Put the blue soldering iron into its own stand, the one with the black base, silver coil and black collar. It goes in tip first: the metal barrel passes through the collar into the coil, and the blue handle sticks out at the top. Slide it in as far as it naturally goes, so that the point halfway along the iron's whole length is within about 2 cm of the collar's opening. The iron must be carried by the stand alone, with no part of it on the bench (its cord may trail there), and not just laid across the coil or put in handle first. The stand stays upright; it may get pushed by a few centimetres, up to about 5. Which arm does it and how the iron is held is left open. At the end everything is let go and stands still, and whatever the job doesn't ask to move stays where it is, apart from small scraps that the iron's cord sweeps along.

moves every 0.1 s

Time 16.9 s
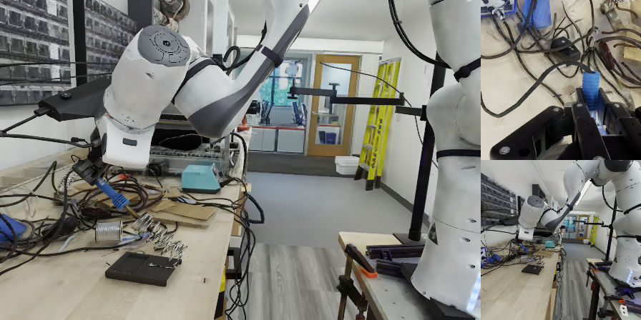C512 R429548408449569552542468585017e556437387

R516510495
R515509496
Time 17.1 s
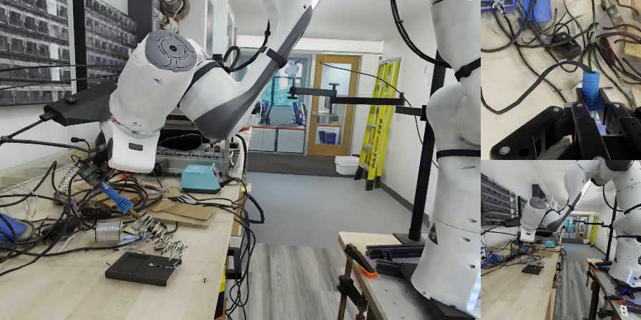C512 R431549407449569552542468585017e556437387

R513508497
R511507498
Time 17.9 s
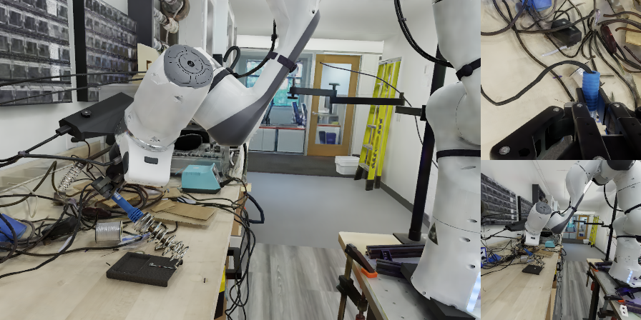C512 R437554406449569551542468585017e557436387

R501503499
hold
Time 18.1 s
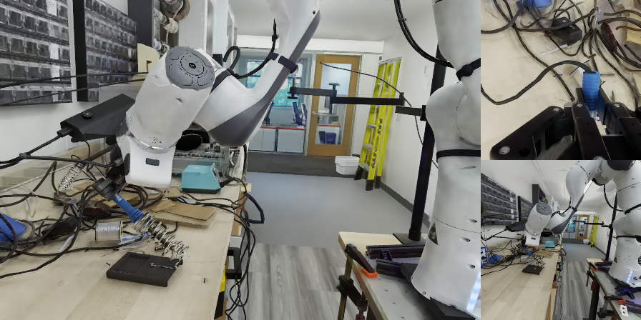C512 R437554406449569551542468585017e557436387

hold
hold
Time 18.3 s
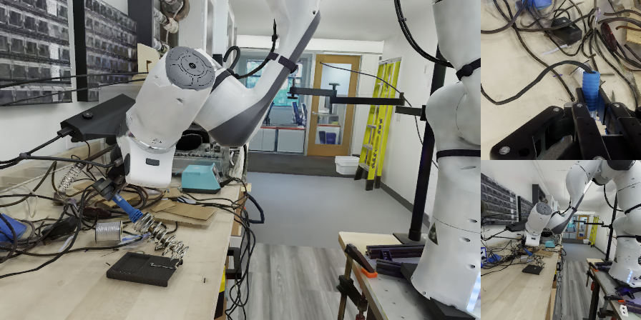C512 R437554406449569551542468585017e557436387

R499500500500499501540
R499500500500499501540
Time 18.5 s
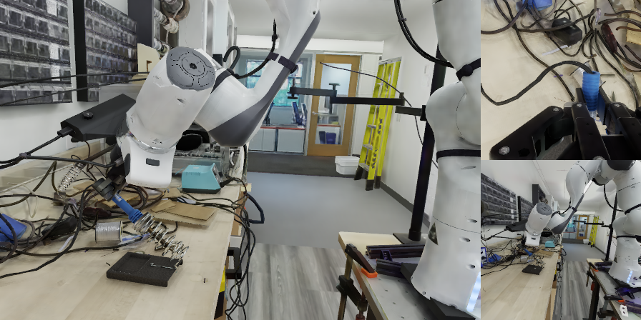C512 R437554406448568551542468585022e557436387

R499500500500500500540
R500501500500500500540
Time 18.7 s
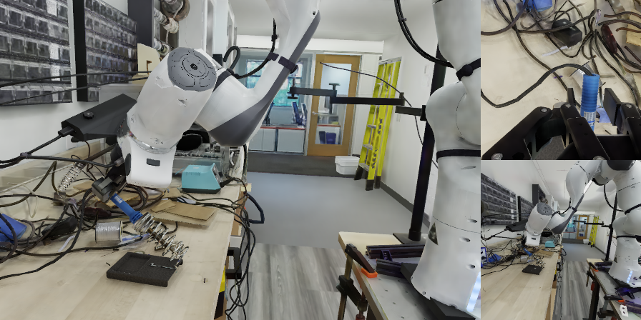C512 R437554406448568551542468585039e557436387

R503497497500500500540
R505493494500500500540
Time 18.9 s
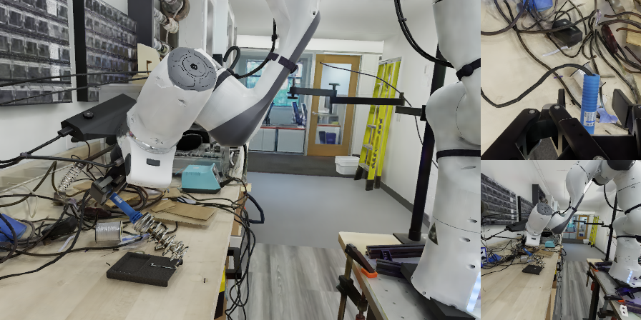C512 R437554406448568551541468585056e558436387

R511480490500500500536
R516469487500501500527
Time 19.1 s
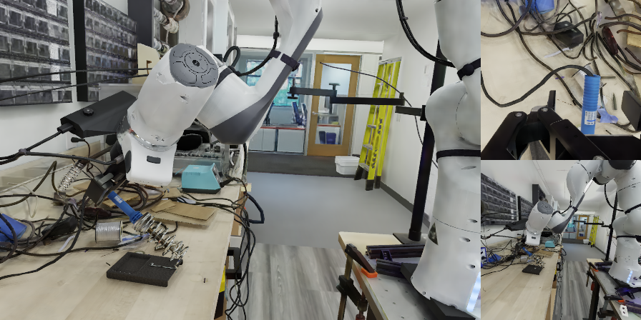C512 R437552404447568551541469586074e559435386

R518457487500501499519
R519449489501501498510
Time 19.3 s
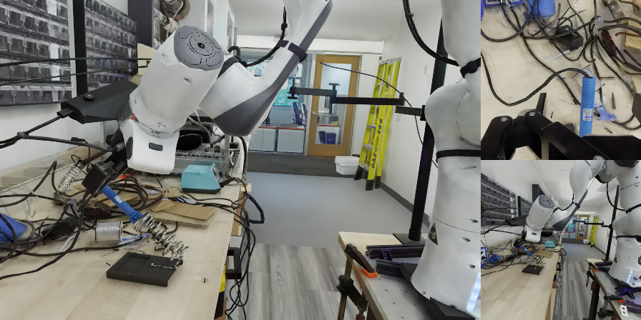C512 R438546402446568550542470586087e563432386

R516455495502501498500
R514466499502501497500
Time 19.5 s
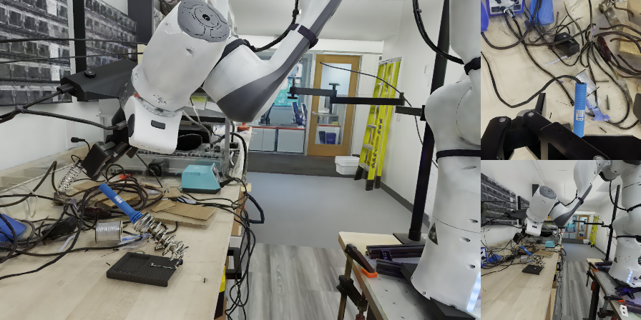C512 R439538401446568550542471586088e569429386

R512482502502501497500
R510495503502501496500
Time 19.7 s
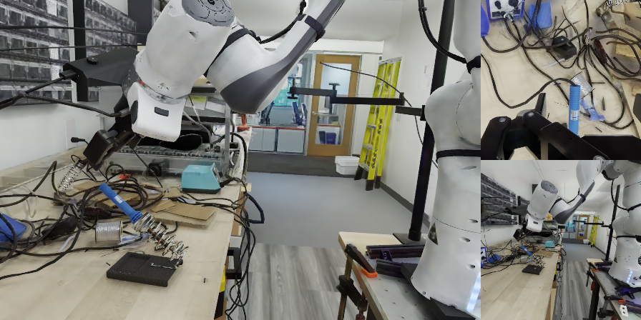C512 R440534400445568549542471586088e571428386

R508501503502501497500
R507503503502501497500
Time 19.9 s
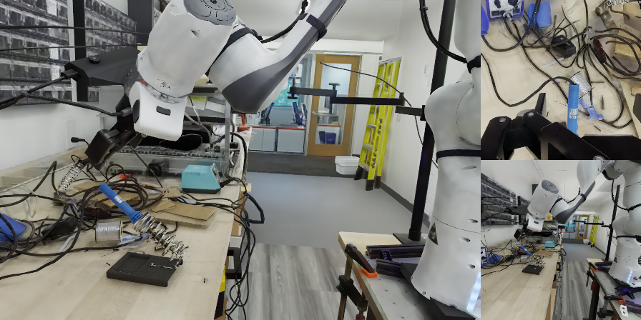C512 R441535401446568549542470586088e572428386

R505502503502501497500
R504501502502501497500
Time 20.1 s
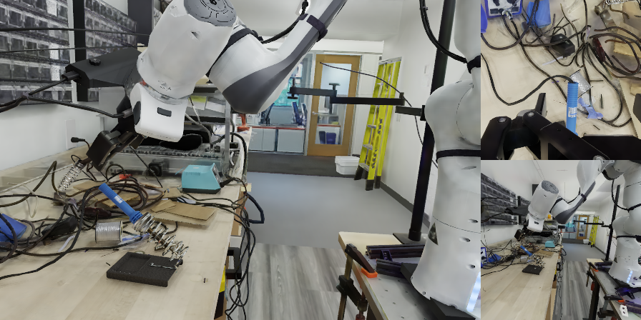C512 R441535401446568550542470586088e572428386

R503501502502501498500
R502500501
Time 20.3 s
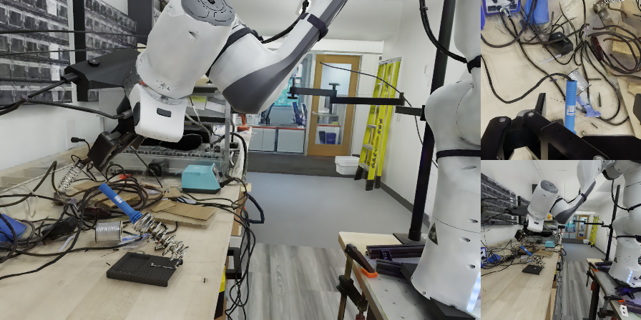C512 R442535401447568551542468585088e572428386

hold
hold
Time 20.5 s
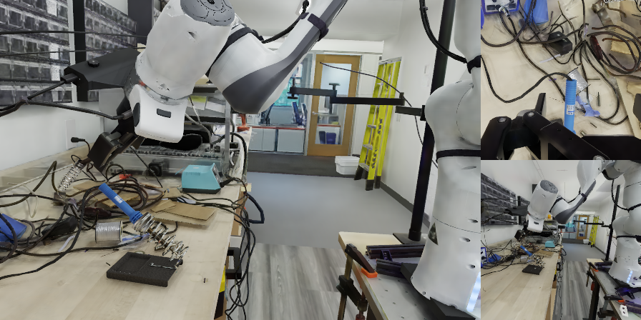C512 R442535401448568552542468585088e572428386

hold
hold
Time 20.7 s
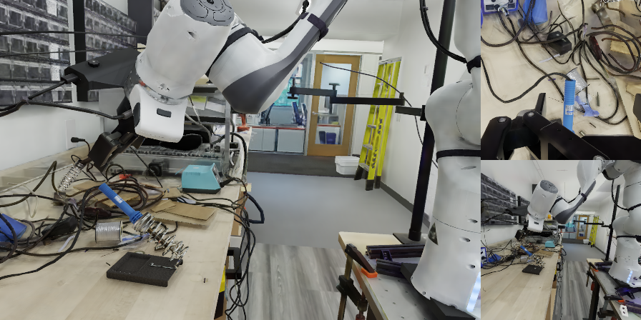C512 R442535401448568552542467585088e572428386

hold
hold
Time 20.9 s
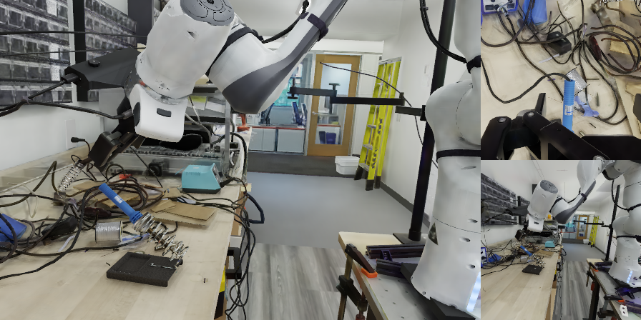C512 R442535401448568552542468585088e572428386

hold
hold
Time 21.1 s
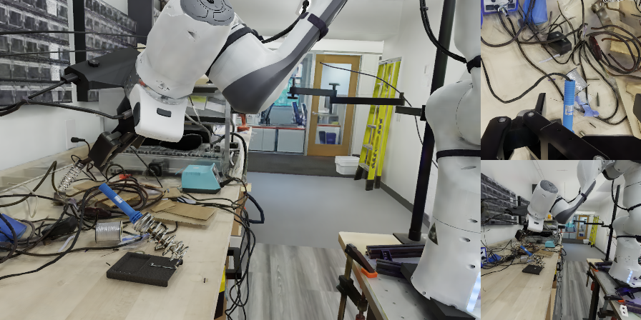C512 R442535401448568552542468585088e572428386

hold
hold
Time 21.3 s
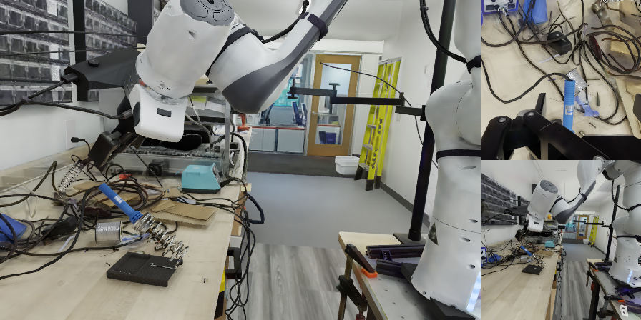C512 R442535401448568552542468585088e572428386

hold
hold
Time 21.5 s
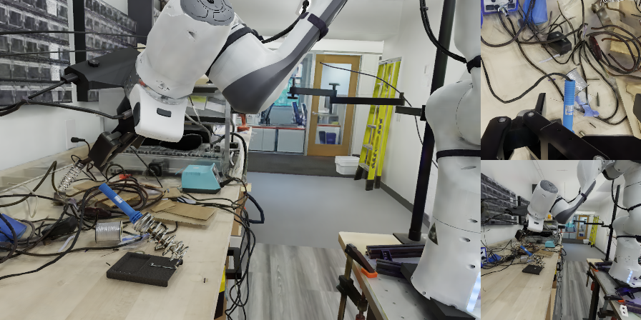C512 R442535401448568552542468585088e572428386

hold
hold
